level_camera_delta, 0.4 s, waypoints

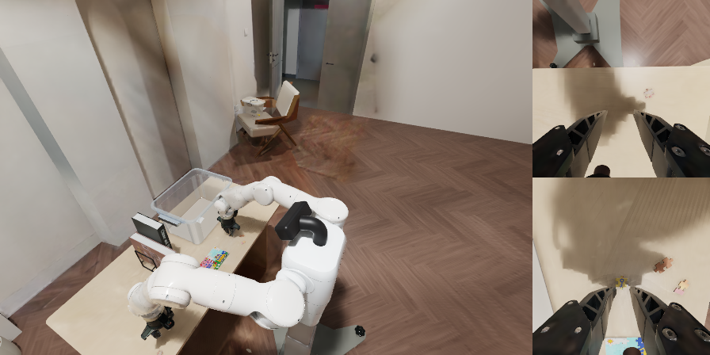R -212 1150 957, 0 100 0, 86 0 -50, 27. L -409 1097 432, 0 100 0, -47 0 -88, 39. Camera 1169, 0 61 79, 100 0 0

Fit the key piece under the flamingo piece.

R501508499500500500501 L500500500500500500501
